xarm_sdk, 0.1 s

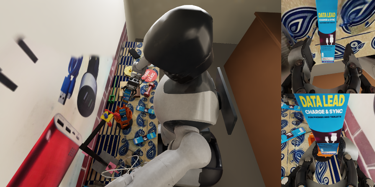R 312 -135 242, 28 91 -32, 96 -23 18, 41. L 171 307 59, 15 -4 -99, -26 -97 0, 59. Camera 168 380 1055, 5 -57 -82, -100 -9 0
right.set_servo_cartesian([312.0, -135.3, 241.7, 150.5, -68.6, 104.0])
right.set_gripper_position(289)
left.set_servo_cartesian([170.7, 306.5, 59.2, -180.0, -9.0, -15.0])
left.set_gripper_position(419)

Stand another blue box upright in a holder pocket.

right.set_servo_cartesian([310.9, -126.6, 232.7, 147.5, -69.5, 106.4])
right.set_gripper_position(0)
left.set_gripper_position(423)
